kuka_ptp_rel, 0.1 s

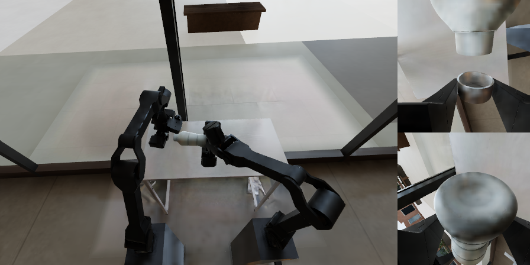R joints 39 87 59 -11 11 124, 359 1 223, 71 32 -62, -69 14 -71, 55. L joints -11 115 113 -82 -1 92, 396 176 220, 10 0 -99, -97 23 -10, 34. Camera -95 23 845, 63 0 -78, -4 -100 -3

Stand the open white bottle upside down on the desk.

R: PTP_REL {A1 -0.78, A2 -0.53, A3 -0.61, A4 0.34, A5 -0.23, A6 -2.27}
R: GRIP(44.0)
L: PTP_REL {A1 -0.01, A2 -1.31, A3 -2.54, A4 2.15, A5 -0.03, A6 -1.33}
L: GRIP(23.9)
